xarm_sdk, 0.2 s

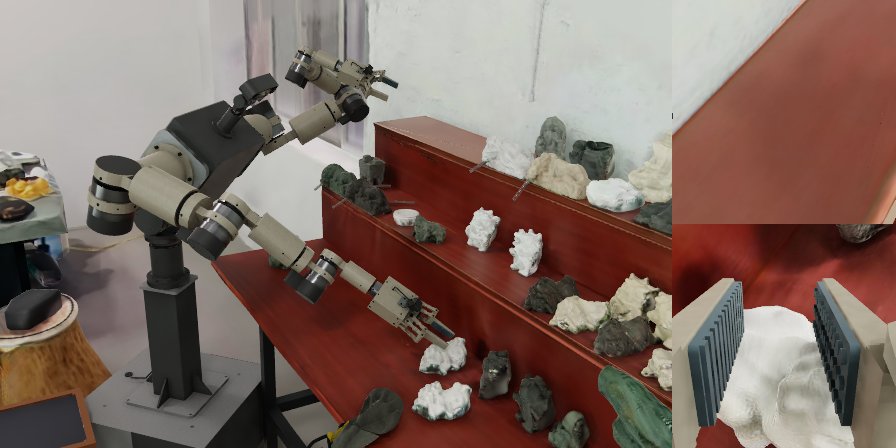R 791 -335 74, 87 1 -50, -19 -92 -34, 26. L 450 418 490, 93 2 -37, -12 -93 -34, 76. Camera 1038 -1740 861, -32 88 -34, 94 34 0
right.set_servo_cartesian([791.0, -334.6, 74.0, -146.1, -52.9, -39.6])
right.set_gripper_position(288)
left.set_servo_cartesian([449.9, 418.0, 490.1, -137.7, -59.8, -45.5])
left.set_gripper_position(850)

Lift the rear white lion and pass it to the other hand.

right.set_servo_cartesian([777.0, -332.8, 74.1, -144.9, -52.3, -41.0])
right.set_gripper_position(277)
